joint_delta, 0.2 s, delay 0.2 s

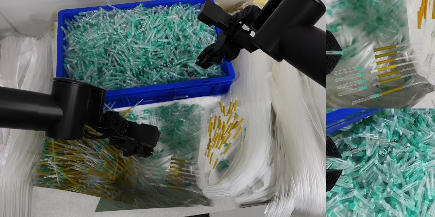R joints 83 -156 -75 -68 -57 37 45, 589 -47 140, 9 42 -90, 98 -22 0, 17. L joints 76 129 49 -128 49 30 -22, 290 85 44, -9 -43 -90, -98 19 1, 4. Camera 157 17 803, 35 5 -93, 14 -99 0

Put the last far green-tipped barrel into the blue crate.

R482504496491494513507501 L477489507482511512490496
